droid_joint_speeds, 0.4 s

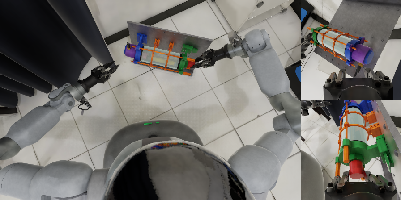R joints -21 39 -12 69 22 -26 -82, 473 -218 321, -5 75 -66, 88 -28 -39, 34. L joints 38 -19 34 -96 92 16 -29, 474 170 375, 62 -77 -16, 62 60 -50, 43. Camera 123 19 1268, 18 -1 -98, -6 -100 0

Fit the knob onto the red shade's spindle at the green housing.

[0.04, -0.03, -0.09, 0.00, 0.08, 0.00, 0.03, 0.43, 0.00, 0.00, 0.00, 0.00, 0.00, 0.00, 0.00, 0.55]
